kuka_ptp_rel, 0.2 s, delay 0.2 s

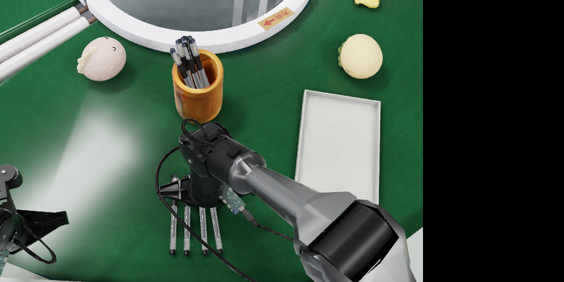R joints 41 125 -90 3 62 38, 301 -16 13, -5 -1 -100, -5 100 -1, 30. L joints -14 75 -36 13 46 -38, 227 286 76, 23 12 -97, -30 95 5, 9. Camera 7 -9 850, 45 -1 -89, 0 -100 2

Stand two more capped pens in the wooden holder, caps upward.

R: PTP_REL {A1 0.01, A2 -0.01, A3 0.28, A4 0.01, A5 -0.24, A6 0.00}
R: GRIP(16.8)
L: GRIP(9.0)
